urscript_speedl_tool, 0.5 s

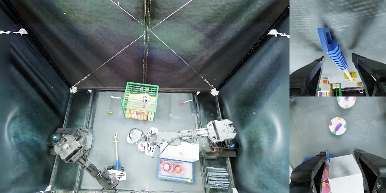R 38 1015 175, -23 97 7, 25 -1 97, 44. L -160 1212 56, 5 91 42, -100 1 8, 50. Camera 1234, 2 90 44, 100 -2 0

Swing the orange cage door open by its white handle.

speedl(in_tool([0.061, 0.078, 0.024, -0.20, 0.10, 0.69]), a=5) # right
rq_move(72) # right
speedl(in_tool([0.000, 0.000, 0.000, 0.00, 0.00, 0.00]), a=5) # left
rq_move(43) # left
